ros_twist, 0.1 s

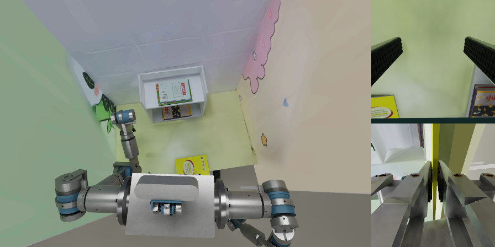R 121 -112 27, 80 57 -15, -16 -3 -99, 6. L 346 310 160, -1 0 -100, 99 17 -1, 81. Camera 55 -48 1349, 32 2 -95, 4 -100 -1

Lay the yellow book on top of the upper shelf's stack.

right_twist: {linear: {x: 0.000, y: 0.000, z: 0.000}, angular: {x: 0.00, y: 0.00, z: 0.00}}
right_gripper: {position: 0.000}
left_twist: {linear: {x: 0.000, y: 0.000, z: 0.000}, angular: {x: 0.00, y: 0.00, z: 0.00}}
left_gripper: {position: 0.080}
